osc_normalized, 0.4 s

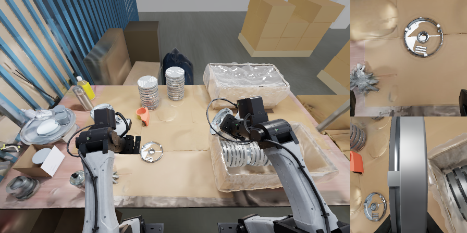R 336 -138 342, 65 18 -74, -25 -86 -44, 20. L 275 271 297, 46 -1 -89, -3 -100 0, 98. Camera -43 69 838, 66 0 -75, -1 -100 0

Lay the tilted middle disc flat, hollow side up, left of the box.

[0.130, 0.299, -0.144, 0.220, -0.035, -0.162, 1.00, 0.000, 0.000, 0.000, 0.000, 0.000, 0.000, -1.00]
